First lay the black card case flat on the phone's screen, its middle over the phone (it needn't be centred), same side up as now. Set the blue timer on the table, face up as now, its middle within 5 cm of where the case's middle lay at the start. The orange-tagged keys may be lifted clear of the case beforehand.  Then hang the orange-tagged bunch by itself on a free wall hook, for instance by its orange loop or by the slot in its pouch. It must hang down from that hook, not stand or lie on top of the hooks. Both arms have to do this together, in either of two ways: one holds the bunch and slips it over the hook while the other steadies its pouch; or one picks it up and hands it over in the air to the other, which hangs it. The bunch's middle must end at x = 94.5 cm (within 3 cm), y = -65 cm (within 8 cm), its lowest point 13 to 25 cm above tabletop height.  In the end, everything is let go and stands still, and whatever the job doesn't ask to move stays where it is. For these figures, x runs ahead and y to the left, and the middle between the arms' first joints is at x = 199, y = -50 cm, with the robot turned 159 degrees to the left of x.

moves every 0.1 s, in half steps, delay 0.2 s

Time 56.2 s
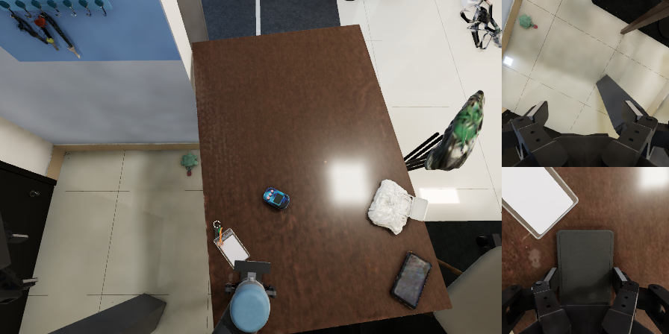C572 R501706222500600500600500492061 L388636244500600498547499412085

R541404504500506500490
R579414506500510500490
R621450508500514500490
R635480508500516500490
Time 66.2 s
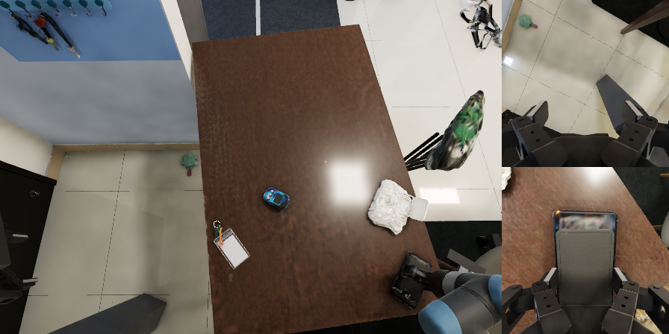C572 R624705226499600499584500445061 L388636244500600498547499412085

hold
hold
R500500500500500500514
R500498500500500500513
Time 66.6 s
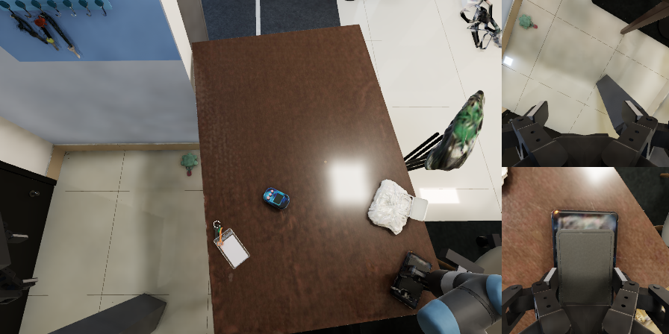C572 R624706225499600499584500445061 L388636244500600498547499412085

R500498500500500500513
hold
R502482501
R502464501
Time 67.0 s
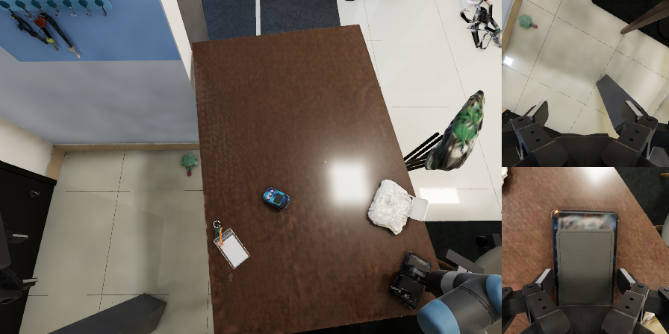C572 R624706225499600499584500446075 L388636244500600498547499412085

R499426502
R498398503501502498500
R458402529501520498500
R418426555501538498500
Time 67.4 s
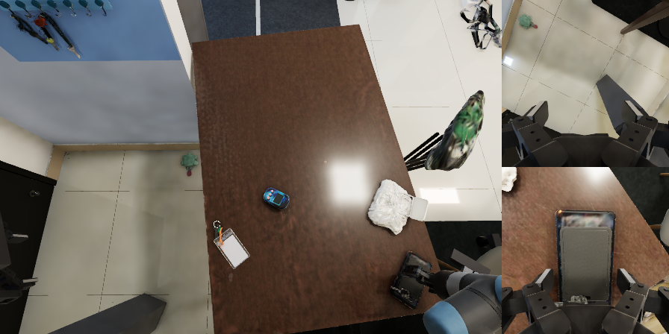C572 R623697225499600499584501445075 L388636244500600498547499412085

R382460579501552498500
R377478583501556498500
R372490584501556498500
R372490584501556498500
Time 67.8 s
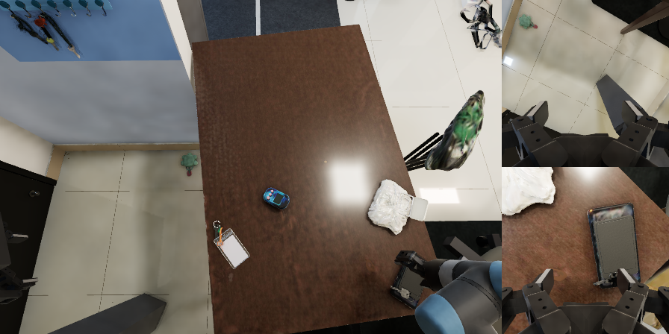C572 R606689236499600499565500424075 L388636244500600498547499412085

R372490584501556498500
R372492584501558498500
R372492584501556498500
R370492583501556498500
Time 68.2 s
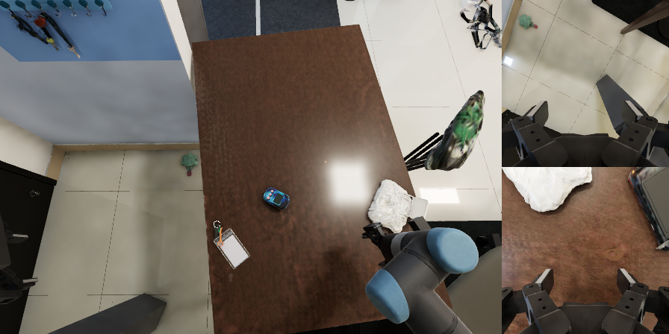C572 R583689251499600499534500406075 L388636244500600498547499412085

R370492583501556498500
R370492583501558498500
R372492584501556498500
R373492582503556499500
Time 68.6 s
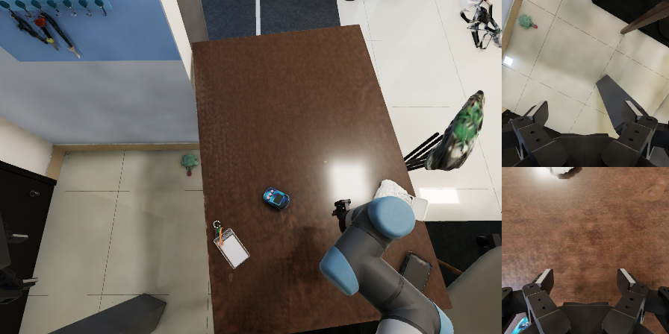C572 R559689266499600499498499400075 L388636244500600498547499412085

R373496582502554501500
R373500582500554500500
R387510573500538500500
R402518564500524500500
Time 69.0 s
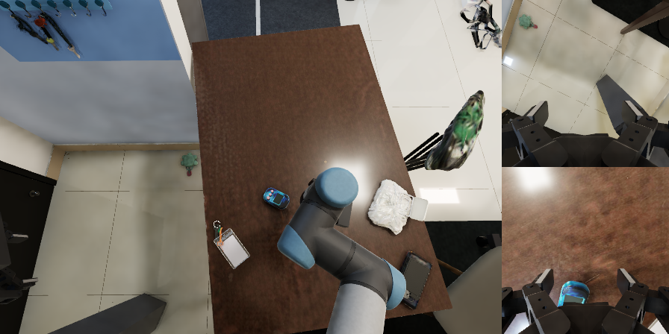C572 R536688281499600500464500407075 L388636244500600498547499412085

R433520544500508500500
R453516533
R478510514
R490504508
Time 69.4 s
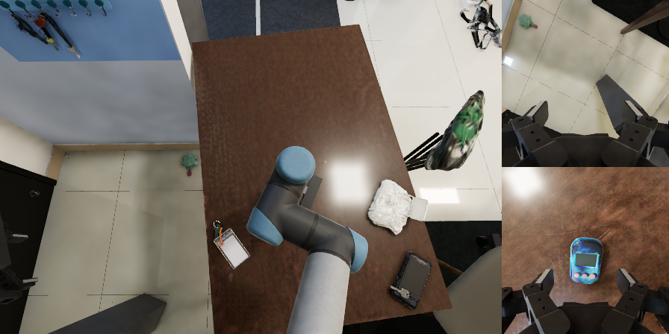C572 R522691289500600500454499411075 L388636244500600498547499412085

R498500503
R498500503
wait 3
R504506498502508501500
R508514496502518501500
R513538492500524500500
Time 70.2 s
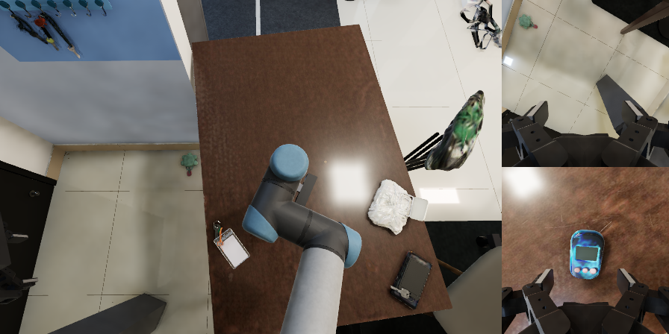C572 R521692290500600500454500411075 L388636244500600498547499412085

R513556492500524500500
R508566491500514500500
R505560493500506500500
R501546496
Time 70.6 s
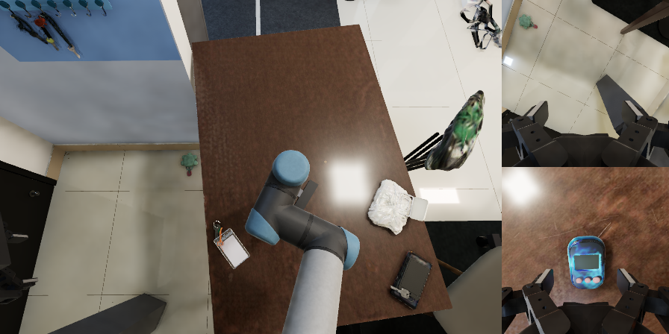C572 R523700289500600501442501419075 L388636244500600498547499412085

R501534496
R499518497
R499510497
R499502497
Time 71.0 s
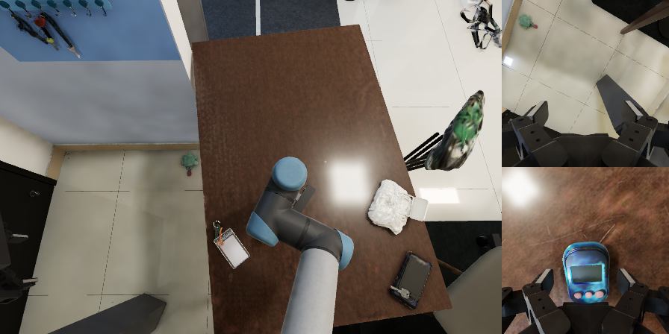C572 R523706289500600501442501419075 L388636244500600498547499412085

R501502496
hold
hold
hold
hold
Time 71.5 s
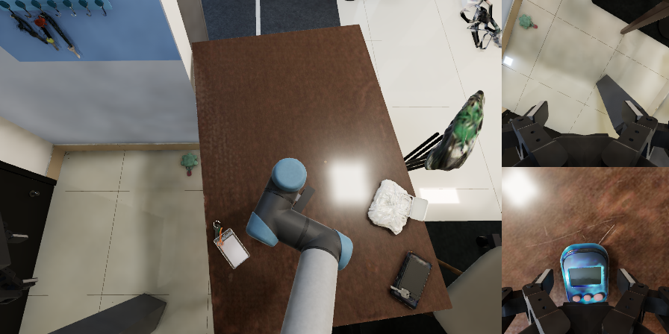C572 R523707289500600500442500419075 L388636244500600498547499412085

R500498500500500500460
R500498500500500500460
R500498500500500500460
R502498501500500500460
R502498501500500500460
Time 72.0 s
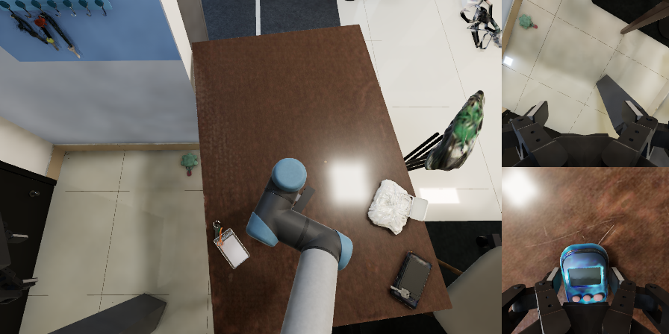C572 R523707289500600500442500419049 L388636244500600498547499412085

R502498501500500500460
R500500500500500500460
hold
R500484500
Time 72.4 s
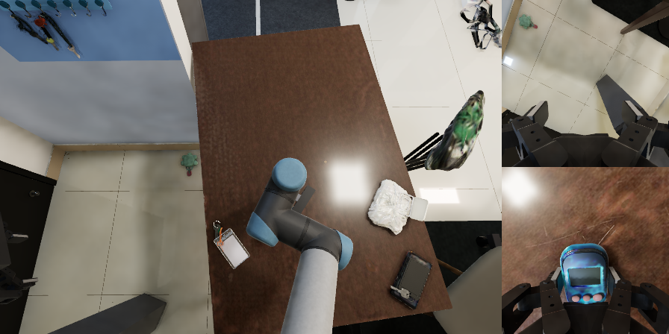C572 R523707289500600500442500419049 L388636244500600498547499412085

R502468501
R499440494
R496420488
R478430444500494500490
R464456405500490500490
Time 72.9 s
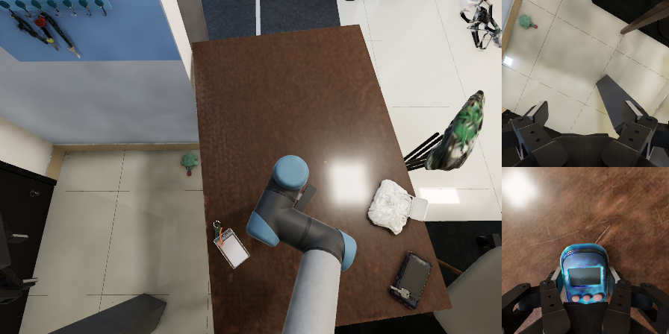C572 R523699287500600500442500419049 L388636244500600498547499412085

R453482375501486498490
R453488375503486499490
R453494375503484499490
R453496375500484500490
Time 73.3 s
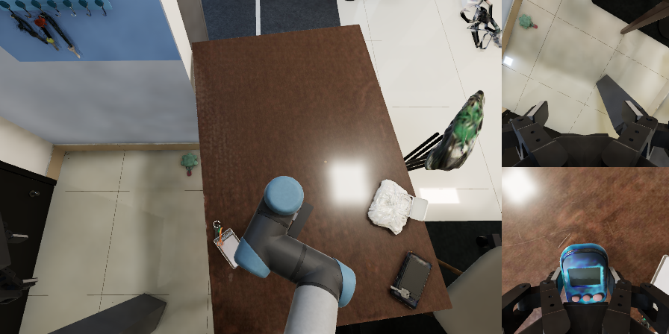C572 R515694268500600500448500415049 L388636244500600498547499412085

R452496372500486500490
R450496371500486500490
R451496374503486499490
R453498378501486498490
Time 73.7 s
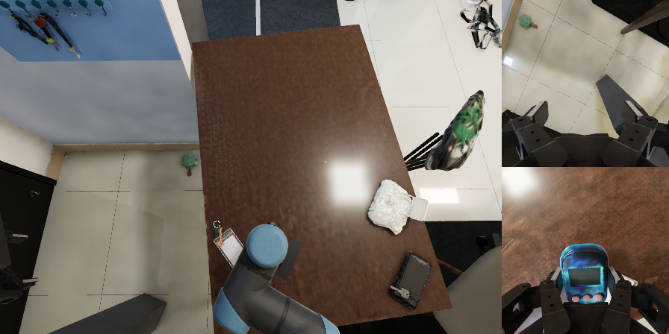C572 R506693244499600499456499410049 L388636244500600498547499412085

R461506395501488498490
R468514412500490500490
R481524453
R492528480
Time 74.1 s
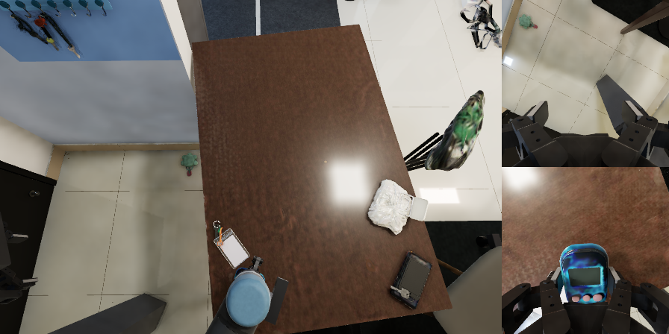C572 R499695225500600500464500407049 L388636244500600498547499412085

R500520500
R498510499
hold
hold
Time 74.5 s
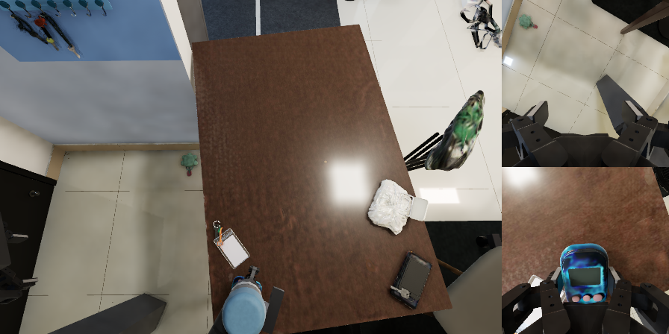C572 R498698222500600500465500406049 L388636244500600498547499412085

hold
R498514499
R498528499
R498540499
R499542502
R500534500
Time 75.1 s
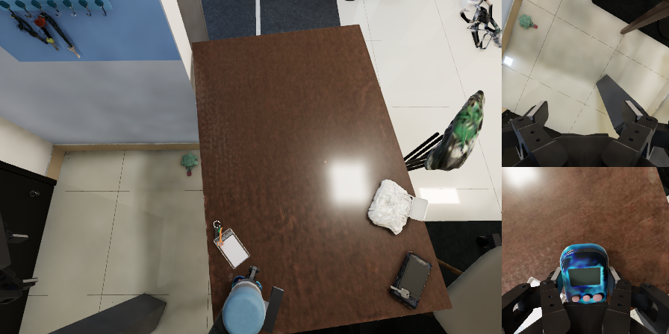C572 R498702222500600500465500406049 L388636244500600498547499412085

R498526499
R497514498
R498508499
hold
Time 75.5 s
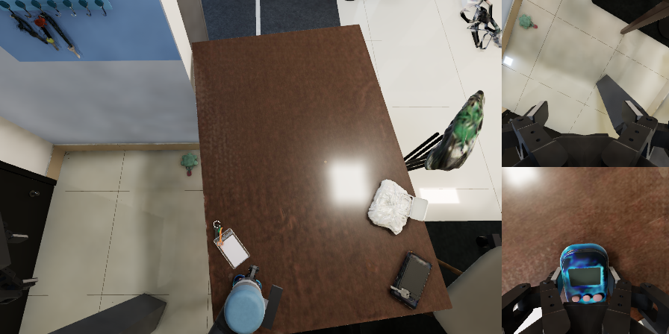C572 R498707222500600500465500406049 L388636244500600498547499412085

hold
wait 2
R498500499500500500533
R498500499500500500533
R499498502500500500533
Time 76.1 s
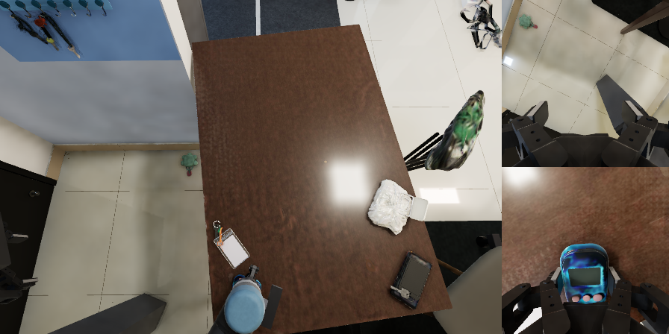C572 R498707222500600500465500406049 L388636244500600498547499412085

R499498502500500500524
R500482500500500500512
R500466500
R499428504500502500500
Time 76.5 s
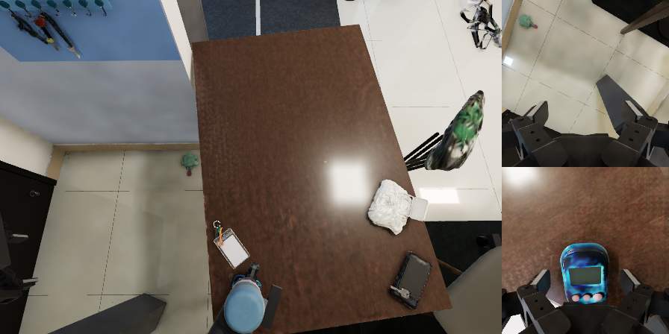C572 R498706222500600500465500406082 L388636244500600498547499412085

R499402509
R481410548501530498500
R463440586501556498500
R445482618501578498500
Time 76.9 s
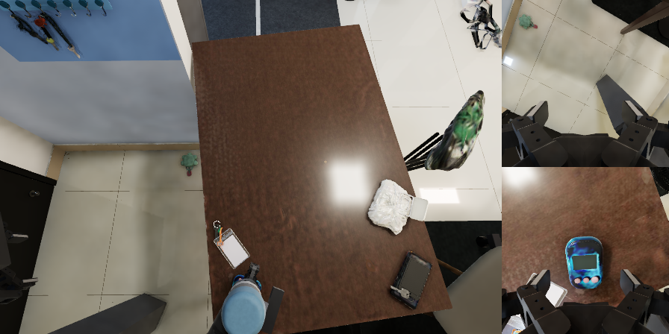C572 R497692224499600499461499408082 L388636244500600498547499412085

R444500624500576500500
R447524612500556500500
R455532597500534500500
R470534564500512500500
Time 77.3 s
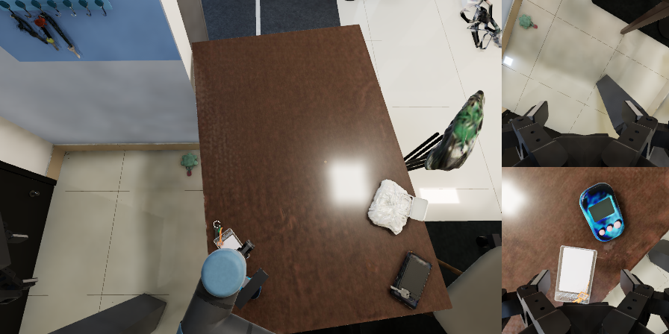C572 R487691246500600500423500436082 L388636244500600498547499412085

R480526547
R492512522
R495504511
hold
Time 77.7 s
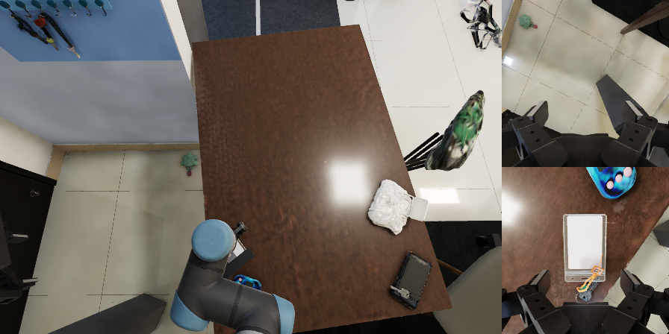C572 R482696255500600500420500440082 L388636244500600498547499412085

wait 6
R500512500
R500524500
R498542499
R498552496
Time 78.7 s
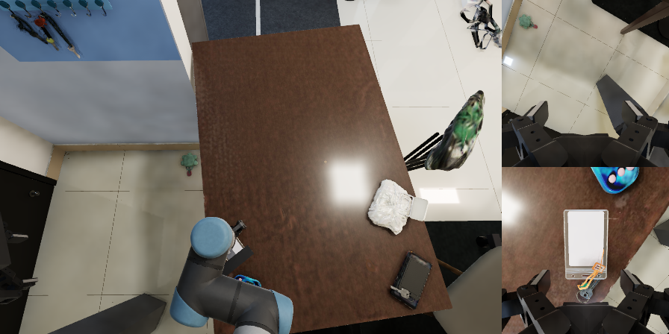C572 R482698255500600500420500440082 L388636244500600498547499412085

R498552496
R499544497
R499530497
R499524497
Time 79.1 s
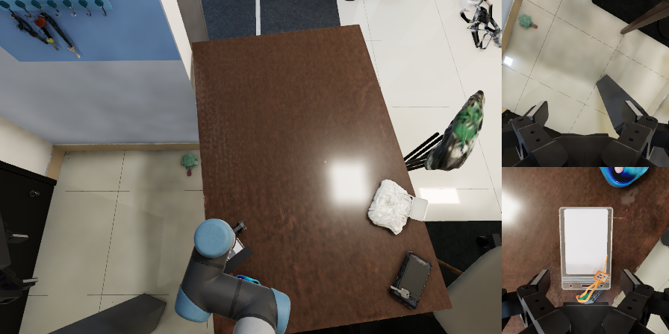C572 R482706255500600500420500440082 L388636244500600498547499412085

R499512497
R499508497
R501502496
R501502496
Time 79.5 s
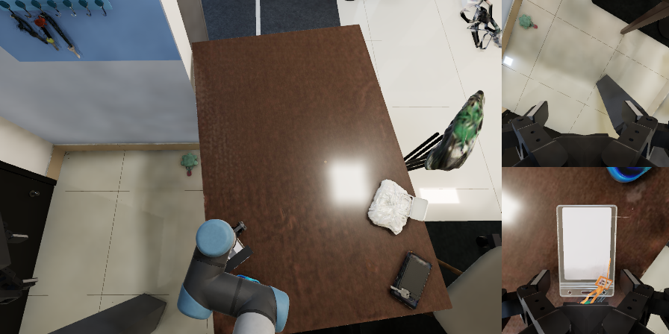C572 R482709255500600500420500440082 L388636244500600498547499412085

R499502497
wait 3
R501500498500500500472
R500500500500500500472
R500500500500500500474
R500498500500500500490
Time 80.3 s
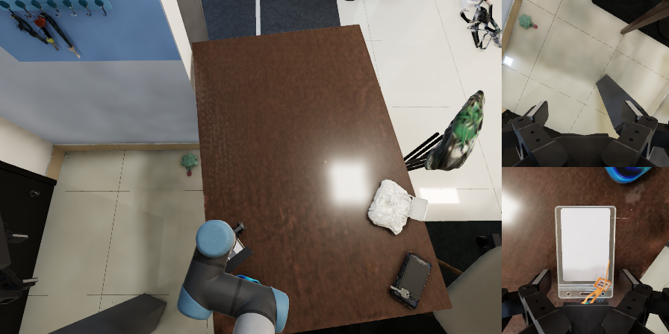C572 R482709255500600500420500440064 L388636244500600498547499412085

R500500500500500500491
R500500500500500500492
R500484500500500500460 L511502502503500495500
R500468500500500500460 L522504503505500489500
